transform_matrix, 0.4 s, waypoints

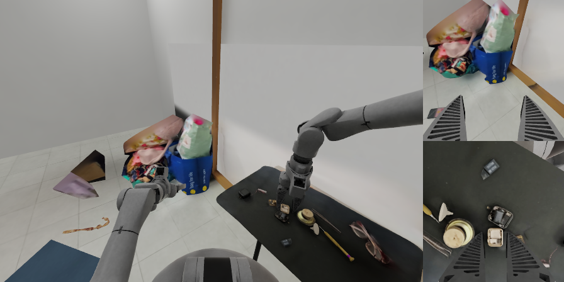R 351 -285 22, 0 0 -100, 37 93 0, 47. L 517 221 -32, 77 -3 -63, -1 -100 4, 119. Base. Camera -125 24 602, 87 0 -50, 0 -100 1
right matrix: -0.929 0.370 0.001 0.351 0.370 0.929 0.001 -0.285 -0.001 0.002 -1.000 0.022; gripper: 0.047
left matrix: 0.632 -0.006 0.775 0.517 0.027 -0.999 -0.030 0.221 0.774 0.040 -0.632 -0.032; gripper: 0.119
base: 0.000 0.000 0.000

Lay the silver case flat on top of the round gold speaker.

right matrix: -0.929 0.369 0.002 0.353 0.369 0.929 0.001 -0.285 -0.001 0.002 -1.000 0.021; gripper: 0.049
left matrix: 0.633 -0.006 0.774 0.517 0.027 -0.999 -0.030 0.221 0.774 0.040 -0.632 -0.031
